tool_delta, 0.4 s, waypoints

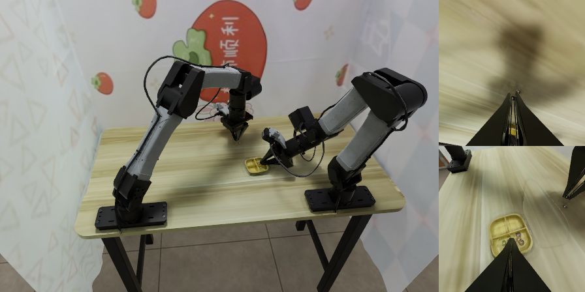R 149 697 715, -80 60 2, 7 6 100, 0. L 60 692 842, 1 100 -1, 80 0 59, 8. Camera 724, 0 66 75, 100 0 0

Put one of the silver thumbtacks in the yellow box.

R493501500498497501500 L470442470493502501492
